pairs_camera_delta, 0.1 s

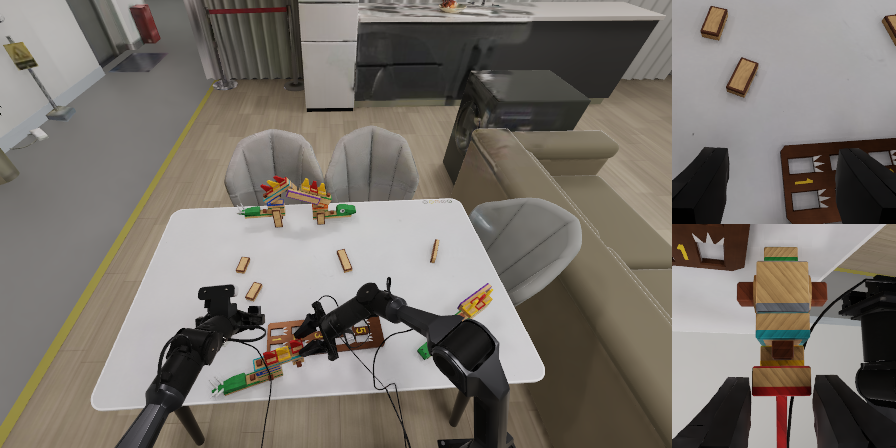R -87 306 780, -80 56 20, 32 68 -66, 30. L -233 219 756, 8 1 100, 100 -6 -8, 56. Camera 907, 0 -69 -72

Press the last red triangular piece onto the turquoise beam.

R: position x=-1 y=-1 z=-4 rotation rx=-0.2 ry=-0.3 rz=+0.8 grip=-30 | L: position x=-4 y=+4 z=-4 rotation rx=-3.1 ry=+0.6 rz=-7.0 grip=+1
